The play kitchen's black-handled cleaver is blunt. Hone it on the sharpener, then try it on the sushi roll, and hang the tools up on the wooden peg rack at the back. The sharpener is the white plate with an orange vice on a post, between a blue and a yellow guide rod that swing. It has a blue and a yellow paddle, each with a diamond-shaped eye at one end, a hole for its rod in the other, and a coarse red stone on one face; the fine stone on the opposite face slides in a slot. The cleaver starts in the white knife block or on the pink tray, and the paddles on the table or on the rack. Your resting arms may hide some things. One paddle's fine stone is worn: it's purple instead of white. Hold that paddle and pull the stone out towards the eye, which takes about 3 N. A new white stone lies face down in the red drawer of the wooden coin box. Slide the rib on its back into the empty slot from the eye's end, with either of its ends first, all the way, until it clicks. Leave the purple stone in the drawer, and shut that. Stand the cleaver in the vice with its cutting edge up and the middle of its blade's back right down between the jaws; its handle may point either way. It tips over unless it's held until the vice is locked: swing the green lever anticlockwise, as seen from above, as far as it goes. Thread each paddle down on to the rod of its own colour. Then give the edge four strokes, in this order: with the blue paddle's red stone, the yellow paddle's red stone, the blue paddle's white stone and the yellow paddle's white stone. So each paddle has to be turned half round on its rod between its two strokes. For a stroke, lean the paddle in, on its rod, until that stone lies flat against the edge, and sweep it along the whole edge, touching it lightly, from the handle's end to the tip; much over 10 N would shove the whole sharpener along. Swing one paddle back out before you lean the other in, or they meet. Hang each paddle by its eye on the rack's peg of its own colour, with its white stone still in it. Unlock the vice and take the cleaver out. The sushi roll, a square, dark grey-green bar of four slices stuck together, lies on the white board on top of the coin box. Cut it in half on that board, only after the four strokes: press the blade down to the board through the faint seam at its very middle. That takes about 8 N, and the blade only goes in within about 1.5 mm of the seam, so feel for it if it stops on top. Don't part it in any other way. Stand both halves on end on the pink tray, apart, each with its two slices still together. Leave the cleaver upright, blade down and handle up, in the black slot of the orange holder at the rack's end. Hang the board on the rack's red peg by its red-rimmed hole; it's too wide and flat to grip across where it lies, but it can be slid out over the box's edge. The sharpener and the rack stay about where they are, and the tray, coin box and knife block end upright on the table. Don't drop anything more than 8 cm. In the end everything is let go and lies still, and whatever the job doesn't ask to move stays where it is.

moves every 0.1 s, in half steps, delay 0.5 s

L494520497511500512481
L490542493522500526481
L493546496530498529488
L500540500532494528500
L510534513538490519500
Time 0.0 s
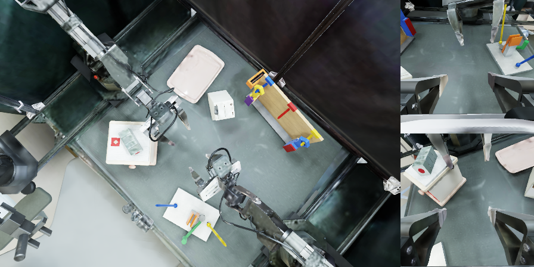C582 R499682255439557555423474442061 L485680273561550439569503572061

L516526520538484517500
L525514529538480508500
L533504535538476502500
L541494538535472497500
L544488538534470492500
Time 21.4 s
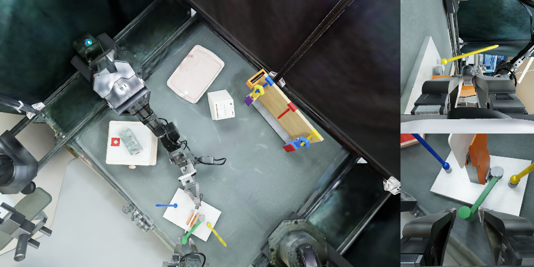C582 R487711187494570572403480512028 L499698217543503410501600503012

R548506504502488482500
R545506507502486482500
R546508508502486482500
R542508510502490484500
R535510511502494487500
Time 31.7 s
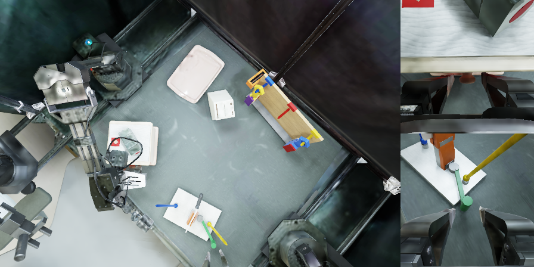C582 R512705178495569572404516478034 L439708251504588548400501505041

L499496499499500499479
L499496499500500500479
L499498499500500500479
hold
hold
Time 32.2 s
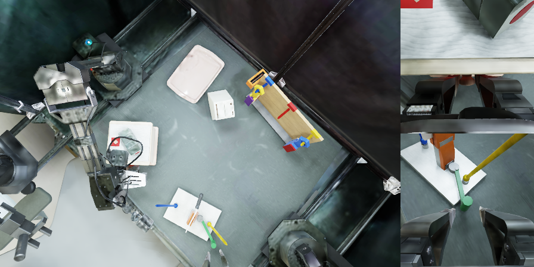C582 R512705178495569572404516478034 L440709251504587549400502505022

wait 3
L499498473
L497498448
L498502431
L493506426
L493506429
L494508439
L494506448
L494508467
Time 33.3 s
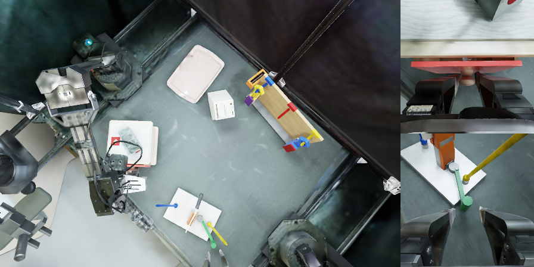C582 R512705178495569572404516478034 L440707246504588548400502504022

L494508473
L495508474
L495506474
L494506476
L493508479
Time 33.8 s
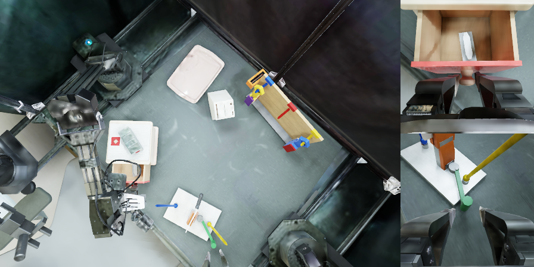C582 R512705178495569572404516478034 L439707233504587548400502504022

L493508479
L493508479
L493508481
L492508488
L493506493
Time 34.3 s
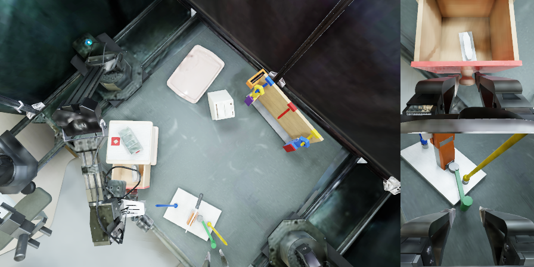C582 R512705178495569572404516478034 L439707229504587548400502504022

L493506496
L493506496
L493506496
L494506497
L496504496
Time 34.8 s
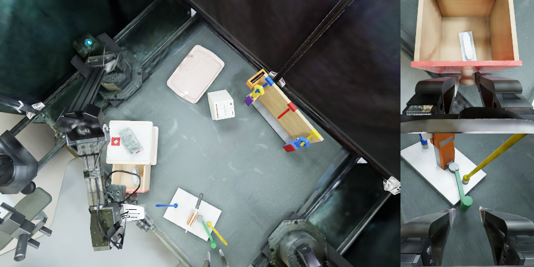C582 R512705178495569572404516478034 L439707226504587549400502504022

L497504497
hold
hold
hold
L500500500500500500519
L500498500500500500519
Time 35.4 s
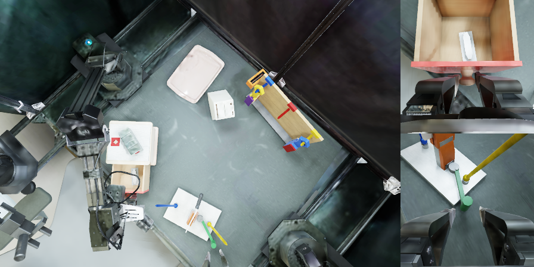C582 R512705178495569572404516478034 L439708226504587549400502505022

L500500500500500500516
hold
L504500502
L504500502
L504500502
L502474487499502501486
L498450474500506503486
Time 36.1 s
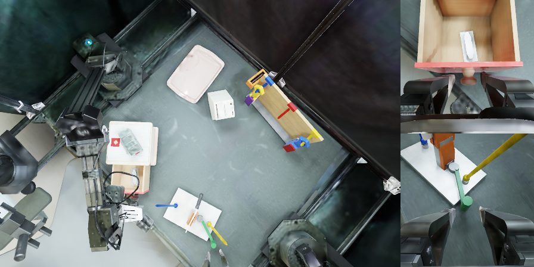C582 R512705178495569572404516478034 L438708225504587548400502505039

L498440477500520511491
L499444487498532518500
L497452494495538521500
L500456497494540520500
L500452497492540518500
L500442497490540518500
